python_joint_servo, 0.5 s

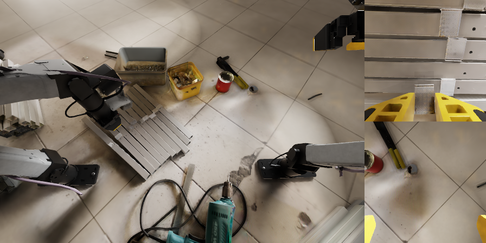R joints -12 76 99 -84 -6 -11, 272 -438 311, 49 1 -87, 2 -100 -1, 94. L joints -42 82 54 -61 0 1, 173 248 72, 2 0 -100, -68 -73 -1, 17. Camera -82 -4 559, 47 -2 -88, -3 -100 1
right.servo_j([-0.201, 1.321, 1.720, -1.467, -0.106, -0.186])
right.gripper.move(0.094)
left.servo_j([-0.731, 1.431, 0.935, -1.065, -0.007, 0.017])
left.gripper.move(0.017)

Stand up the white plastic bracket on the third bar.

left.servo_j([-0.659, 1.817, 1.285, -1.361, -0.026, 0.101])
left.gripper.move(0.000)
